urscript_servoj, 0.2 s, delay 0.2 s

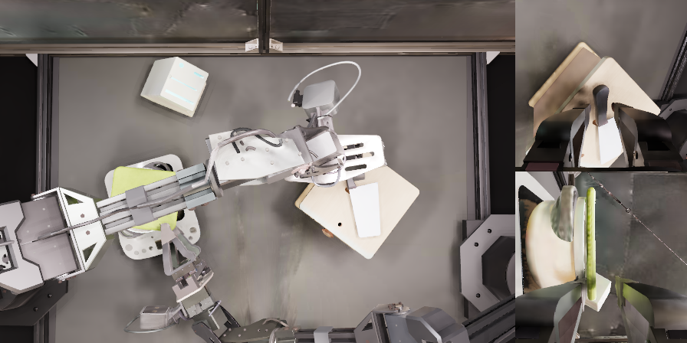R joints 12 60 -26 -103 74 37, 81 162 106, 85 53 2, -1 -1 100, 24. L joints 20 43 -40 -8 63 -78, 179 -139 130, -4 -42 -91, 14 -90 41, 23. Camera 148 0 814, 4 1 -100, 0 -100 -1
servoj([0.2155, 1.0407, -0.4575, -1.7922, 1.2874, 0.6383]) # right
rq_move(161) # right
servoj([0.3455, 0.7556, -0.6957, -0.1457, 1.0910, -1.3670]) # left
rq_move(166) # left

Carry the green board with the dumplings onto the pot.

servoj([0.2652, 1.0186, -0.3909, -1.7632, 1.3263, 0.6622]) # right
rq_move(151) # right
servoj([0.3499, 0.7150, -0.6849, -0.1465, 1.1222, -1.3670]) # left
rq_move(163) # left
